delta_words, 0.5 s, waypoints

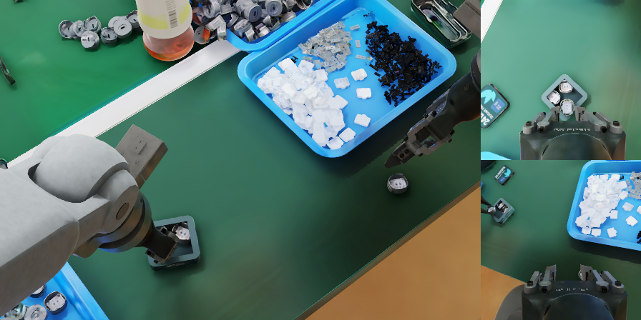R 204 854 542, -46 89 1, 55 28 79, 41. L -101 910 435, 17 95 25, 83 0 -55, 26. Camera 954, 0 85 53, 100 0 0

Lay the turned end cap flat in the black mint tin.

R right 19 down 34 tipaway 7 ccw 1 tipright 8 open 1 L left 3 tipaway 0 close 4
